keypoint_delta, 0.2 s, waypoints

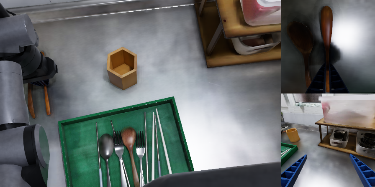R 422 637 157, -47 25 85, 88 1 48, 101. L -285 824 304, 1 100 0, 98 -1 22, 6. Camera 841, 0 95 32, 100 0 0

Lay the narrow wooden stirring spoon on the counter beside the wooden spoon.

L500502501511501502486500497
